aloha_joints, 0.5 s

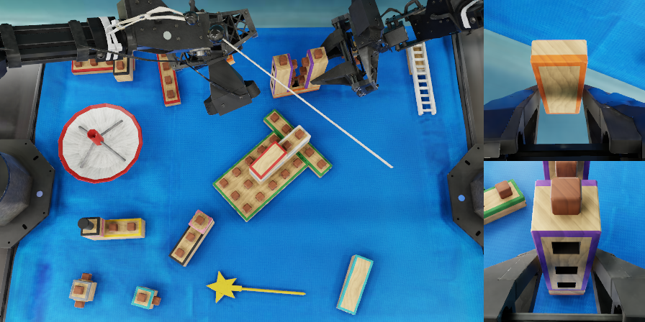R joints -59 21 36 88 56 -140, 240 -125 51, -18 84 -51, 98 21 -2, 31. L joints 23 19 6 30 55 75, 264 60 110, 47 -5 -88, -33 92 -22, 31. Camera -174 -5 791, 30 2 -95, 2 -100 -2
[0.401, 0.328, 0.102, 0.528, 0.963, 1.309, 0.44, -1.035, 0.367, 0.635, 1.532, 0.972, -2.450, 0.44]

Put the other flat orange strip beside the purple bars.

[0.403, 0.284, -0.008, 0.439, 1.055, 1.006, 0.00, -1.035, 0.367, 0.635, 1.532, 0.972, -2.450, 0.00]
